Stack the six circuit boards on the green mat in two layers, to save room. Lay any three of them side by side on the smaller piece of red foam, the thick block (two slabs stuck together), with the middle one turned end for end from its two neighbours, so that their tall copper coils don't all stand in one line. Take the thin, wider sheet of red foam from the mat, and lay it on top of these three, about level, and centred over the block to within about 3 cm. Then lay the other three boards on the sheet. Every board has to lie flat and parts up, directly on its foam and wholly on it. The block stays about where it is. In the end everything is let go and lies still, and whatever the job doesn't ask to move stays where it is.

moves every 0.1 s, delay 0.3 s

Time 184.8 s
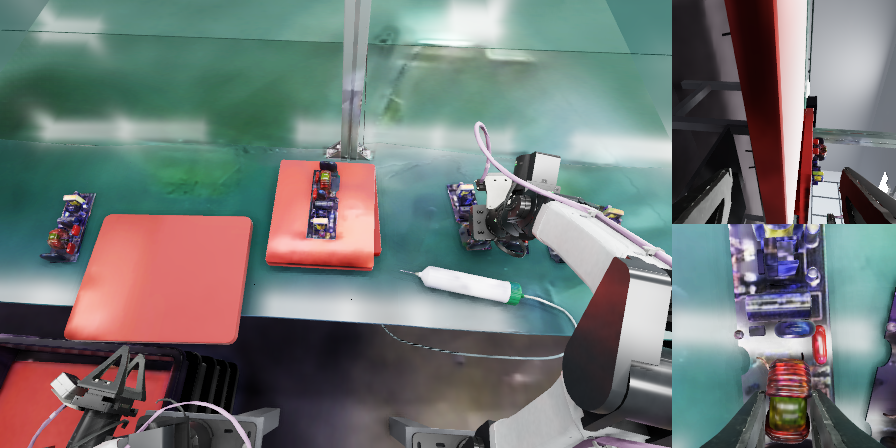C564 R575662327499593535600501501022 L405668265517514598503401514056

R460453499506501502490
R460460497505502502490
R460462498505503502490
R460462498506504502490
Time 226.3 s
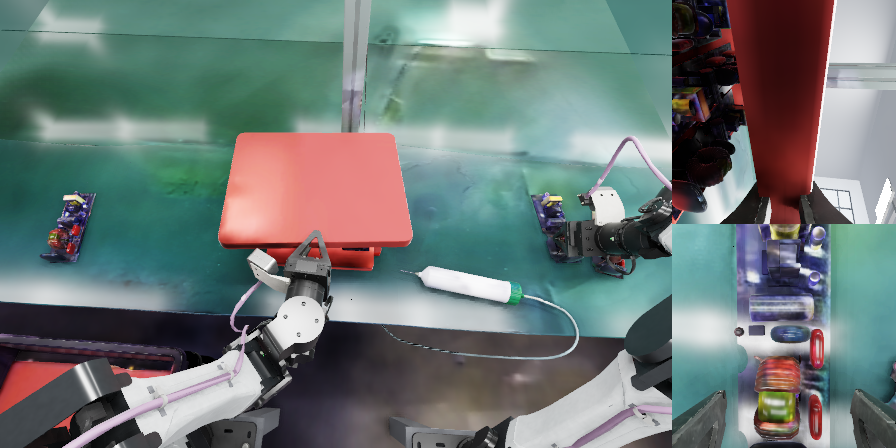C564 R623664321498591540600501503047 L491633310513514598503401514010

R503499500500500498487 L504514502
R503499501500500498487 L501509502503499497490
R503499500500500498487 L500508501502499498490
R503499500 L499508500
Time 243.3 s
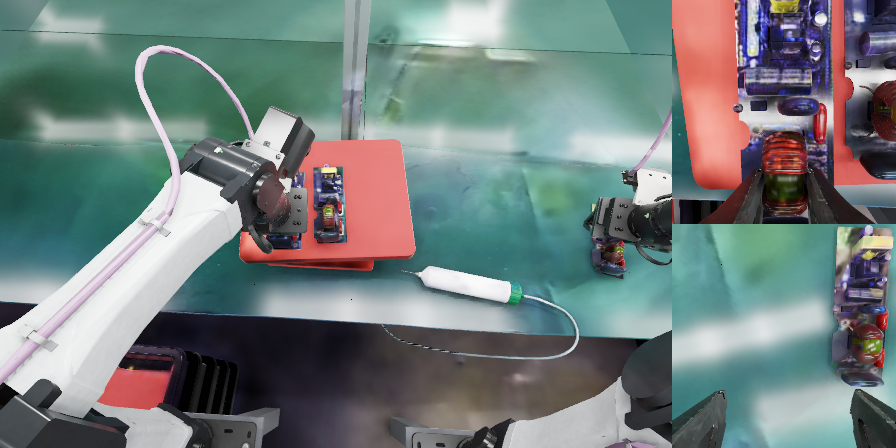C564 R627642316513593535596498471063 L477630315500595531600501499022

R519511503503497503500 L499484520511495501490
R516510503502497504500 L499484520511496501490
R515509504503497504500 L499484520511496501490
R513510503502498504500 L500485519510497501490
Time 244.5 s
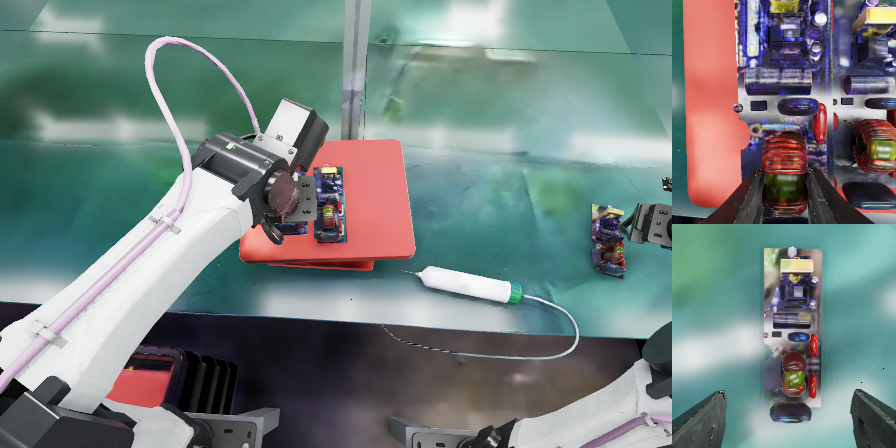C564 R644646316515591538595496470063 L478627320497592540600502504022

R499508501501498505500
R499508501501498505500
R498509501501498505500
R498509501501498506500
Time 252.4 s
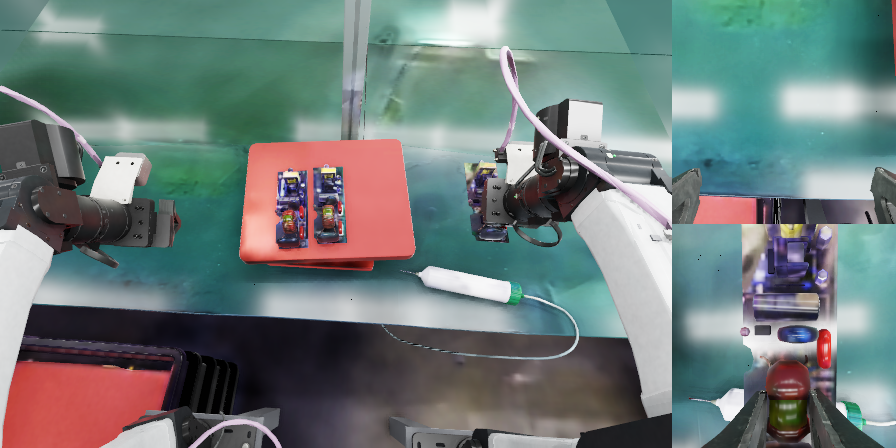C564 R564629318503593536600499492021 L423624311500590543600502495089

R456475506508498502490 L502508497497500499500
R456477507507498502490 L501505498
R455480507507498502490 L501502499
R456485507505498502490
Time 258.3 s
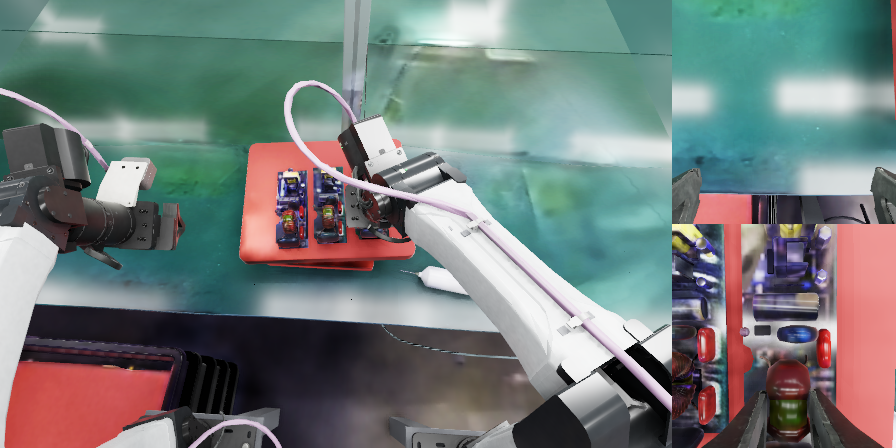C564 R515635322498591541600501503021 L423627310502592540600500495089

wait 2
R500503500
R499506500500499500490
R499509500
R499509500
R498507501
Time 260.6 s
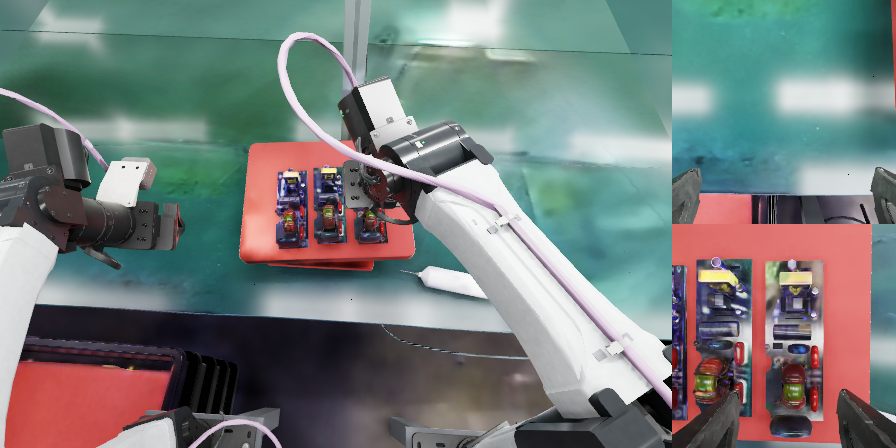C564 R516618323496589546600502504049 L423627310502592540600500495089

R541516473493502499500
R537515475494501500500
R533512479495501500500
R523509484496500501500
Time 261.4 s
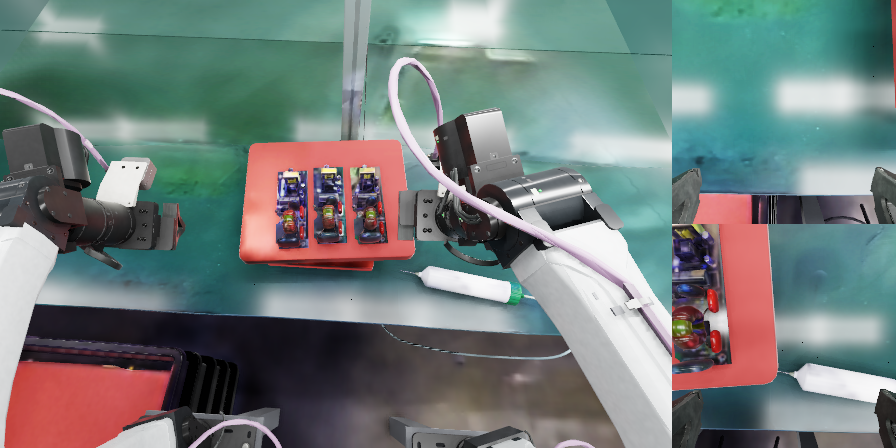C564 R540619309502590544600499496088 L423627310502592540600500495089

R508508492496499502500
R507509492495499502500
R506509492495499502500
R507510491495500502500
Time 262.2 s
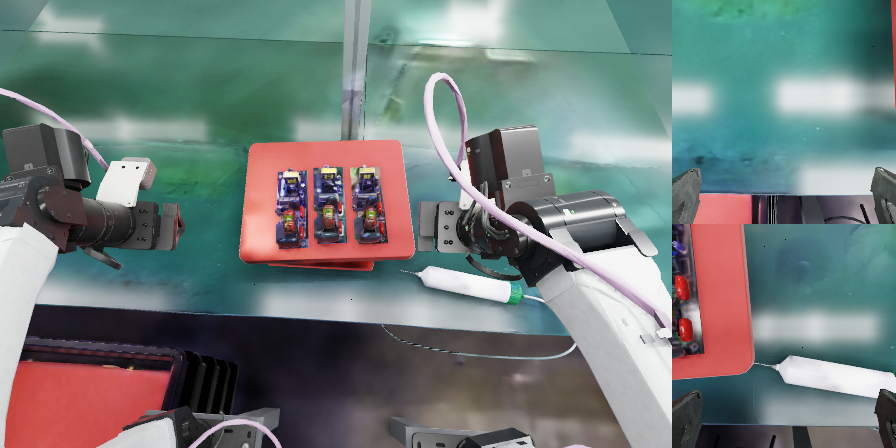C564 R546620306503590544600499495089 L423627310502592540600500495089

R501508495495500502500
R500508495495500502500
R500508495495500502500
R500508495495500502500
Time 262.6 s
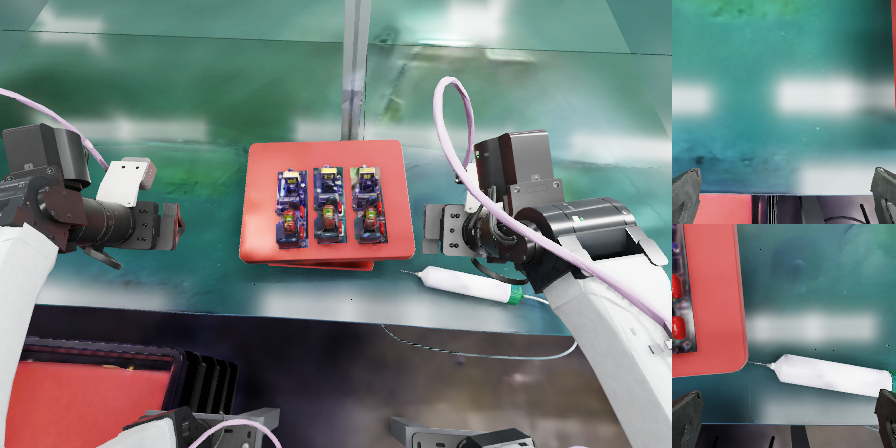C564 R547620305503590544600499495089 L423627310502592540600500495089

R500508495495500501500
R500507495496500500500
R500507496496500500500
R500506498
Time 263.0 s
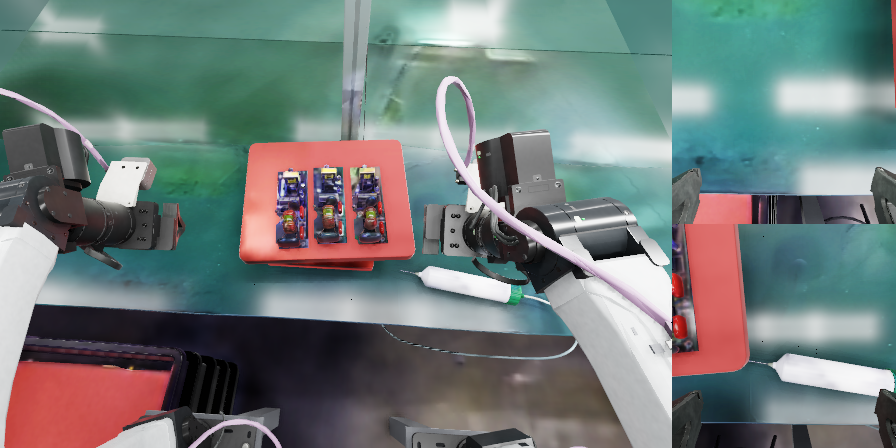C564 R547621305502590544600501495089 L423627310502592540600500495089

R500505499
R501502500
hold
hold
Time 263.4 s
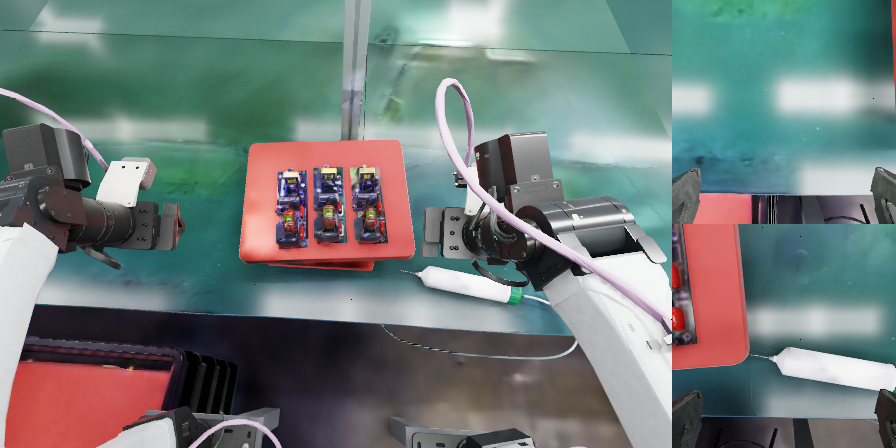C564 R547622304501591540600501495089 L423627310502592540600500495089

hold
hold
hold
hold
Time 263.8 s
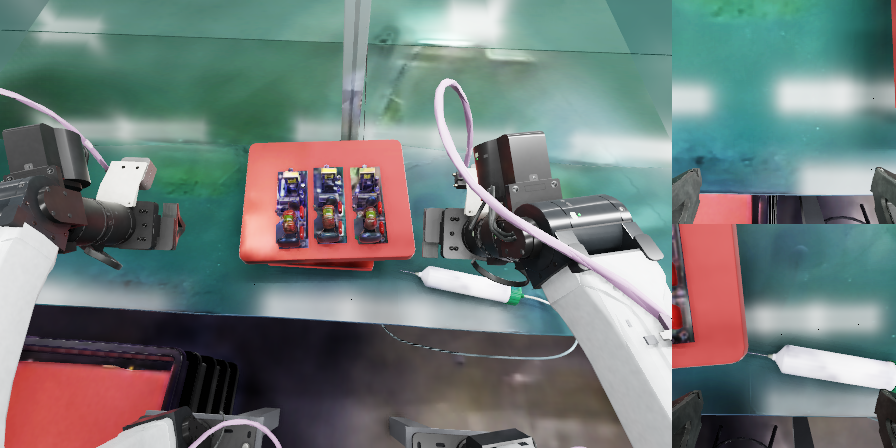C564 R547622304502592540600501495089 L423627310502592540600500495089

hold
hold
hold
hold
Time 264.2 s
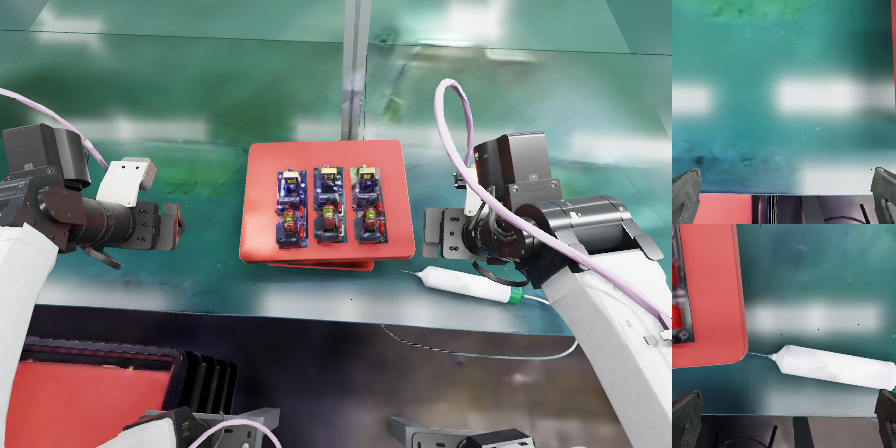C564 R547622304502592540600501495089 L423627310502592540600500495089

hold
hold
hold
hold
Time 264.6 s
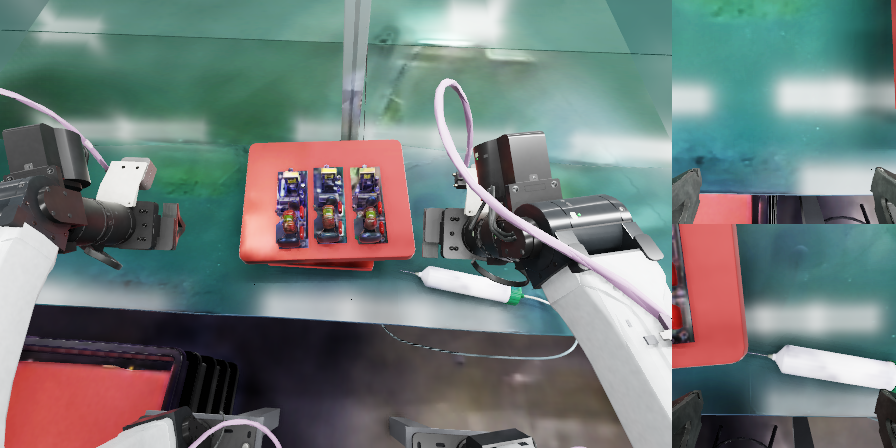C564 R547622304502592540600501495089 L423627310502592540600500495089

done
